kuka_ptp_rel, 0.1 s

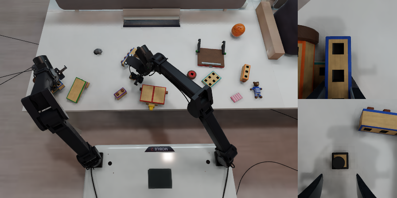R joints 41 145 136 -53 -10 -22, 436 110 56, 21 44 -87, 91 -43 1, 50. L joints 28 112 79 -25 -8 -15, 411 554 46, 36 37 -86, 72 -70 0, 31. Camera -42 57 907, 36 -1 -93, -1 -100 1

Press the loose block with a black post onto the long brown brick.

R: PTP_REL {A1 -0.02, A2 -0.05, A3 -0.20, A4 0.10, A5 -0.01, A6 -0.02}
R: GRIP(49.6)
L: PTP_REL {A1 0.04, A2 -0.18, A3 -0.36, A4 0.46, A5 0.08, A6 -0.01}
L: GRIP(0.0)
